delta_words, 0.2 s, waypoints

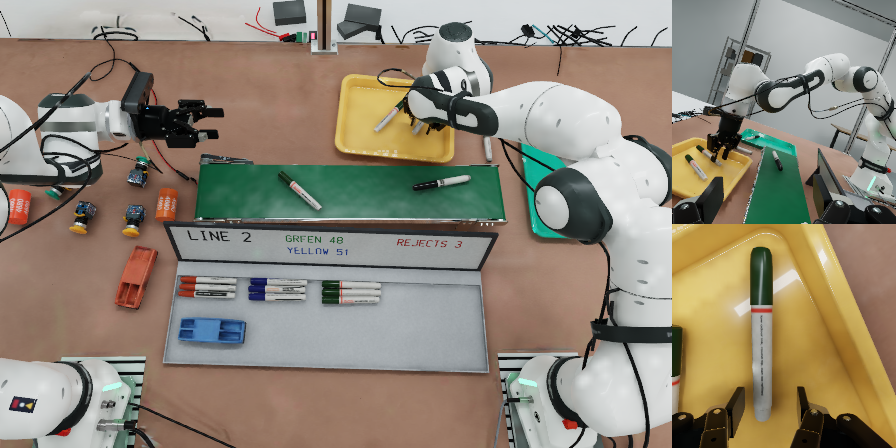R 271 1064 686, 1 100 -1, 84 -1 -55, 48. L -232 834 537, 100 0 1, 1 -35 -94, 76. Camera 1092, 3 94 34, 100 -3 0

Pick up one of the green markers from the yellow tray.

R left 3 down 10 away 9 tipleft 1 open 1 L near 1 tipaway 0 open 1
